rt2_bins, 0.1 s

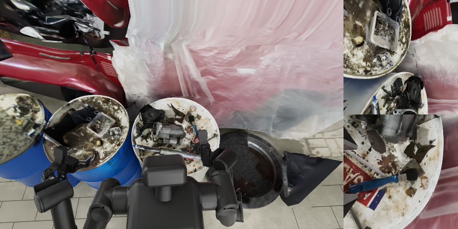R 362 -201 84, 72 9 -68, 12 -99 0, 65. L 261 424 231, 76 -31 -57, -39 -92 -3, 107. Camera -120 -28 1176, 53 -2 -85, -4 -100 -1

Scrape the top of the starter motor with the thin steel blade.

0 131 131 127 128 138 123 159 128 128 128 128 128 128 0
